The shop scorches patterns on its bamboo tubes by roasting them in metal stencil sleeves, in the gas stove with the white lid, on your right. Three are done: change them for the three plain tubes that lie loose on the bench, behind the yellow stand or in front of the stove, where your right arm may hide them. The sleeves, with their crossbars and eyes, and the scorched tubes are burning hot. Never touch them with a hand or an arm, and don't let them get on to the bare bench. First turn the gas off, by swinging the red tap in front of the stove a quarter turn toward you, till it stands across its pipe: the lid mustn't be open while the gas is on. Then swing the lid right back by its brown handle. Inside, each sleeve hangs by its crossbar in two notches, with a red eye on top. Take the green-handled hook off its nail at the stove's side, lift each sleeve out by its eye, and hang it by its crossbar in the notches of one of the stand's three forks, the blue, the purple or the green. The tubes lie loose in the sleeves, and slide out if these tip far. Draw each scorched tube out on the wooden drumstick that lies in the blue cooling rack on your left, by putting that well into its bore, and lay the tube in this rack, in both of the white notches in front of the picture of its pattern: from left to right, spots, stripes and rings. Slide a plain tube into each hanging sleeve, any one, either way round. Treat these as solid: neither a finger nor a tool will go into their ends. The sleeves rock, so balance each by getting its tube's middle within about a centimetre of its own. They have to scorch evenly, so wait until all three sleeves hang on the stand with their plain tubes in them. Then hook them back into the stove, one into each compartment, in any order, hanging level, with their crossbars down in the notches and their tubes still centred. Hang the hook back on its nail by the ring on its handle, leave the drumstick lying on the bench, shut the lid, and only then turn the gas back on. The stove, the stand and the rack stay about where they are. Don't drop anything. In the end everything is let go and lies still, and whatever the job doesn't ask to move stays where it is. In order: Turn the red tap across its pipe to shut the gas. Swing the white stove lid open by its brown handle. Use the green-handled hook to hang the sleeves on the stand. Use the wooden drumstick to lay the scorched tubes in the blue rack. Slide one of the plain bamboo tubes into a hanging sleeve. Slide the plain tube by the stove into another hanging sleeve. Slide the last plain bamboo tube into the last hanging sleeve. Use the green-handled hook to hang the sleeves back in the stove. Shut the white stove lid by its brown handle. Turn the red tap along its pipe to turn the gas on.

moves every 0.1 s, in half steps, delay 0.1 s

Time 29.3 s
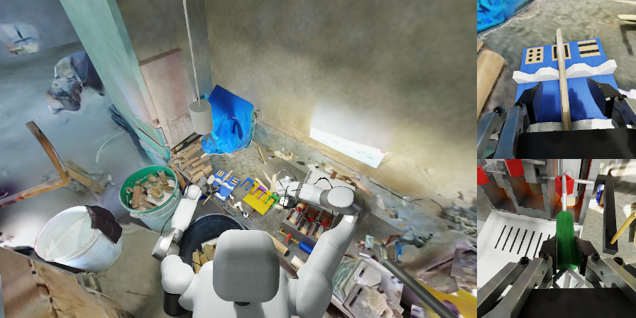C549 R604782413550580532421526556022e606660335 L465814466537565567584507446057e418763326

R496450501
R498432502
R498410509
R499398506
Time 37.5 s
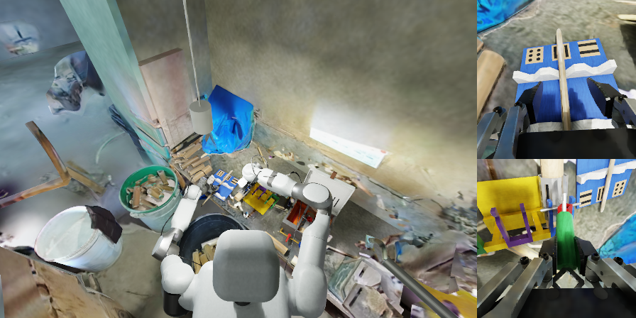C549 R523776441502588547428469562022e591681352 L465814466537565567584507446057e418763326

R553456432489498486490
R587474429489496484490
R606496431489494484490
R622508430489496484490e578490453
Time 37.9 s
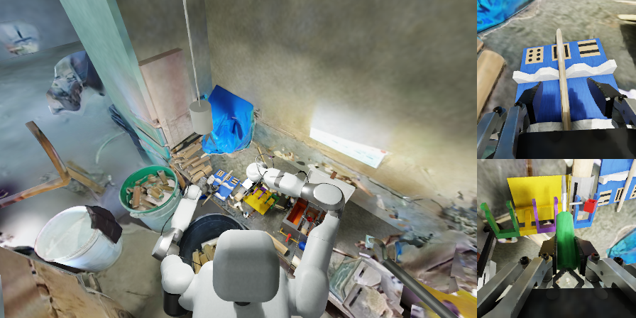C549 R540770427511591540424482562022e600674346 L465814466537565567584507446057e418763326

R618506429489496486490e575492450
R614504428487496486490
R616504429489496484490
R617504431489496484490
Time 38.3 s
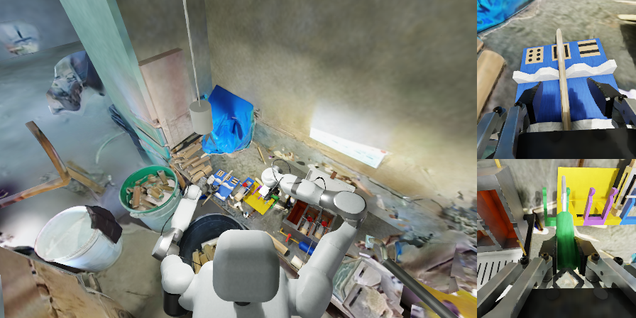C549 R565770413520592533421495561022e615672334 L465814466537565567584507446057e418763326

R618506429487496486490
R618504431489496486490
R618504429489496486490e549488429
R615514432487496484490e540488435
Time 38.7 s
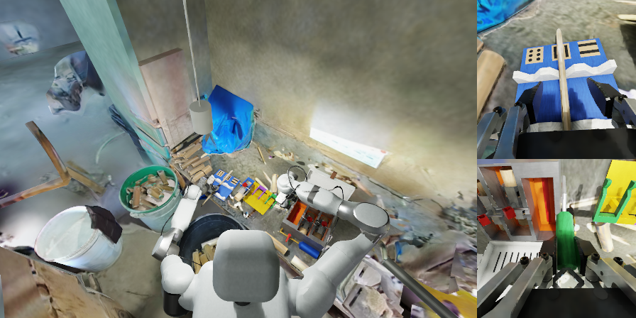C549 R589771399528592526419509558022e626672322 L465814466537565567584507446057e418763326

R620518439489496484490
R601546457489498484490
R583568477489500486490
R553562489490500490490e486496521
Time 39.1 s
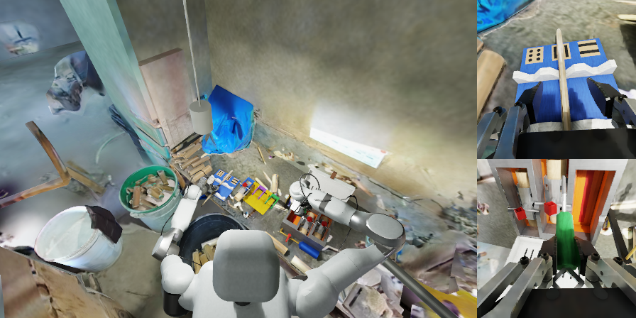C549 R610779391538590520419522555022e632672314 L465814466537565567584507446057e418763326

R536544495493502493490e482486522
R518516500
R512506500
R504502499
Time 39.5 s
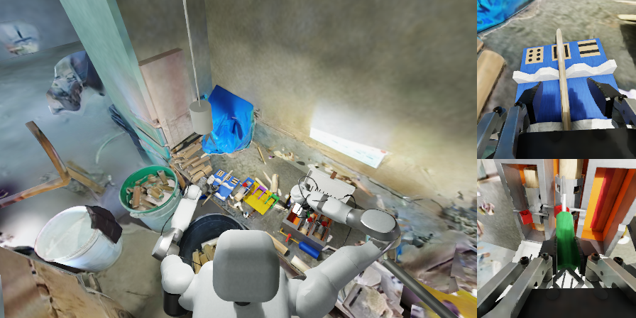C549 R614784390541590517421526555022e630672317 L465814466537565567584507446057e418763326

R504502499
R504502499
R504502499
R504502499
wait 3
R506504507
R511504516
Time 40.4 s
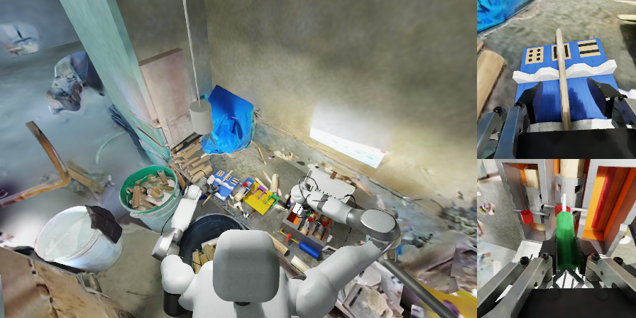C549 R615784391541590517421526555022e630672317 L465814466537565567584507446057e418763326

R519502525
R523500530
R521498530e484486513
R519498531e482484514
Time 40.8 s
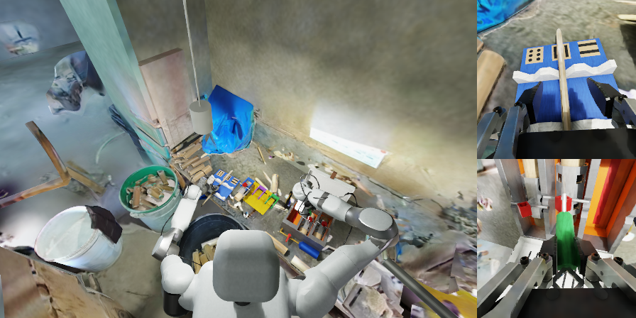C549 R618785396541590517420526555022e629672318 L465814466537565567584507446057e418763326

R513494516505500495490
R505494503511498494490
R492494491513494491490
R489494488516494489490
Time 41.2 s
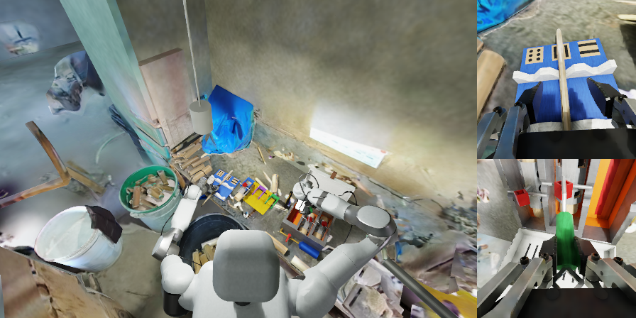C549 R621783398545586524421526556022e628670319 L465814466537565567584507446057e418763326

R487494486514494491490
R489496484513494491490
R494484491509496494490e496482493
R494478491e494476491
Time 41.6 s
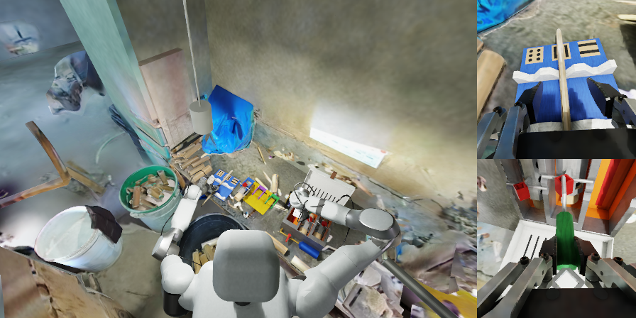C549 R619782396549581533421526555022e629669316 L465814466537565567584507446057e418763326

R498450500
R498434502
R497412507
R497398507
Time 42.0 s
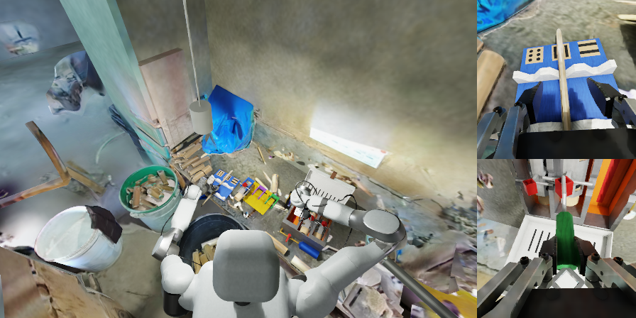C549 R619771395549581532421527555022e628663311 L465814466537565567584507446057e418763326

R494390509
R491392508e485446464
R472404512507500503490e470440475
R458416513509500502490
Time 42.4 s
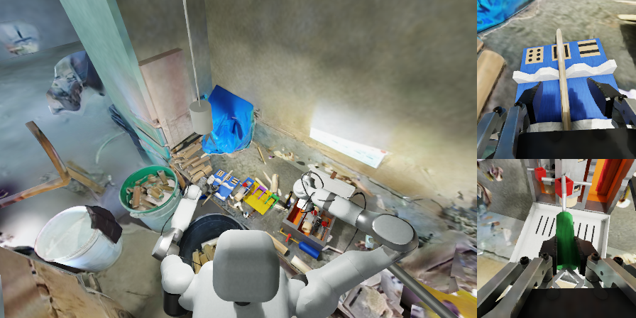C549 R616751396548581533420525555022e626655306 L465814466537565567584507446057e418763326

R425448511507500507490
R395470515510500510490e450454523
R373488516511498512490e440454535
R368492515511498512490
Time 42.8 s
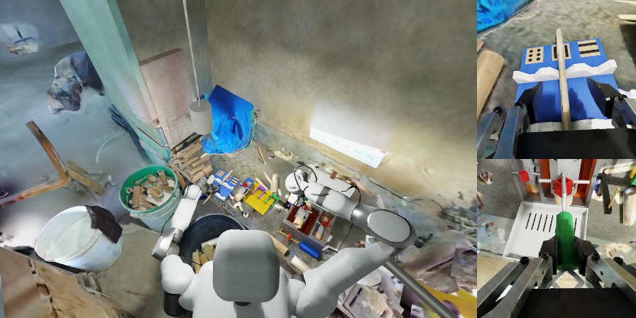C549 R596744398543582538420515557022e617647309 L465814466537565567584507446057e418763326

R362498514511498514490
R360500514511498514490
R362500514511498514490
R360498514511498514490
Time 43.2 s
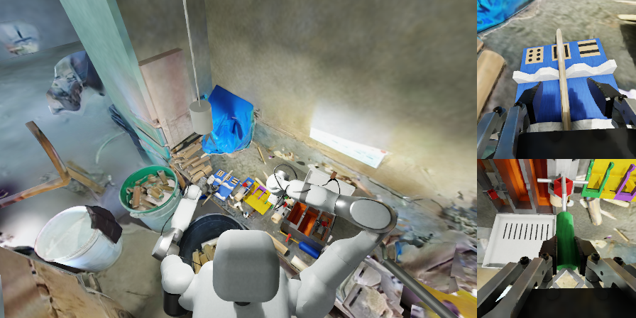C549 R568745400534583544419503558022e605643318 L465814466537565567584507446057e418763326

R360496516511498514490e430488545
R358498517511498514490
R369508517511498514490
R375518518511498514490
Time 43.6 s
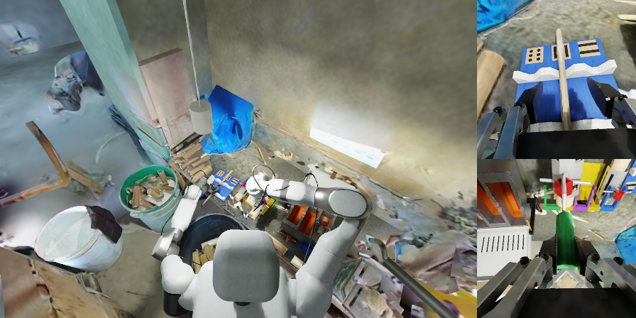C549 R540746404525582551419490557022e591643329 L465814466537565567584507446057e418763326

R401548514506500511490
R419570515504500507490
R453586512
R472588512e481568557
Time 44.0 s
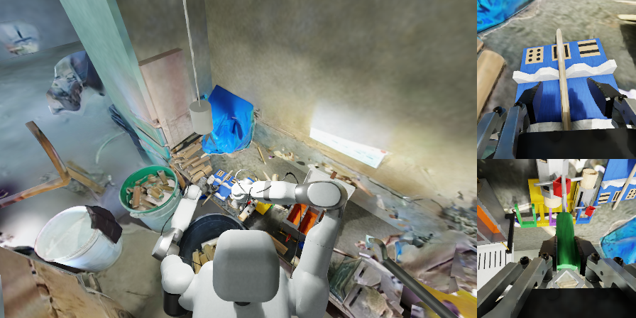C549 R523759406520582554419483557022e581649339 L465814466537565567584507446057e418763326

R503568524500504500490e501562545
R514552530498508502490
R530520547502512502490
R541506551502512502490
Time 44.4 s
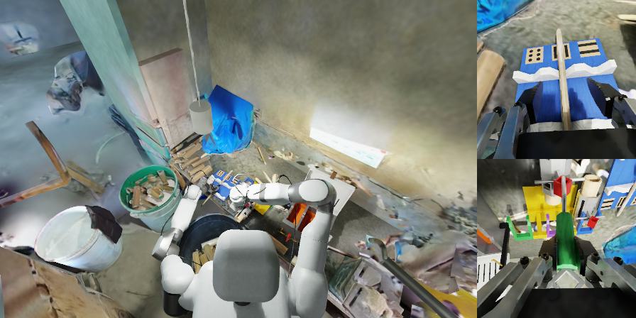C549 R526771412523582552422484560022e580658346 L465814466537565567584507446057e418763326

R533496542502510502490
R522498528502508500490e516518507
R507498513e511516506
R499498504
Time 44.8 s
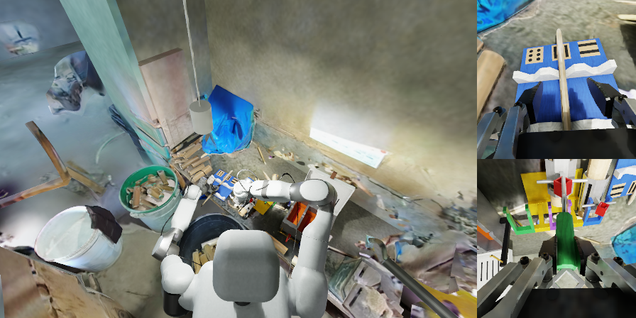C549 R531771418526582552425483564022e582661347 L465814466537565567584507446057e418763326

R496496503
R498494502
R498494502
R498494502
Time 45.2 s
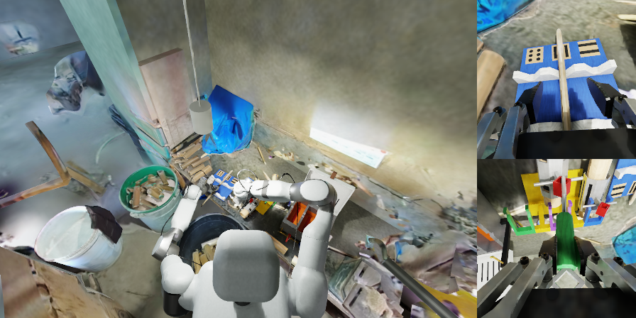C549 R531771418526582552425483564022e582662348 L465814466537565567584507446057e418763326

R496494503
R496494503
R498496502
R498496502
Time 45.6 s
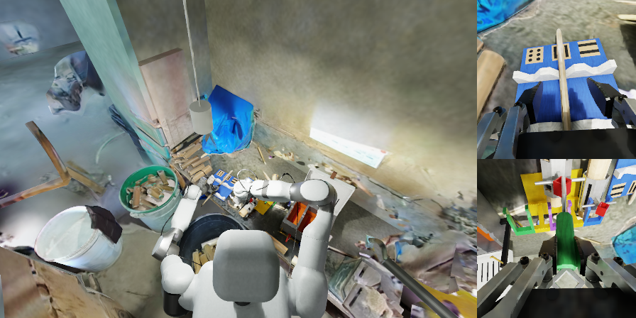C549 R531771418526582552425483564022e582662348 L465814466537565567584507446057e418763326

R498496502
R498496502
hold
hold
